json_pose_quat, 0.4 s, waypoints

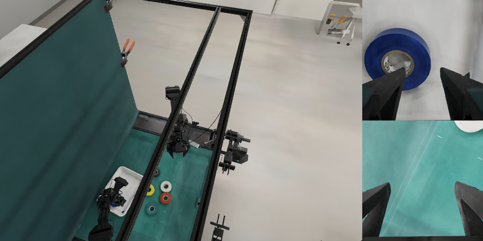R -113 -202 203, -15 37 -92, 89 46 3, 65. L 195 162 40, 0 -1 -100, -99 14 -1, 35. Camera -314 368 1459, 17 -55 -82, -95 -30 0
{"right": {"position": [-0.113, -0.202, 0.203], "rotation": [0.165, -0.507, -0.838, -0.121], "gripper": 0.065}, "left": {"position": [0.195, 0.162, 0.040], "rotation": [0.003, 0.656, -0.755, 0.006], "gripper": 0.035}}

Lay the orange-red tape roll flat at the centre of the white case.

{"right": {"position": [-0.113, -0.202, 0.206], "rotation": [0.170, -0.509, -0.834, -0.128]}, "left": {"position": [0.159, 0.147, 0.117], "rotation": [0.005, 0.651, -0.759, 0.014], "gripper": 0.040}}
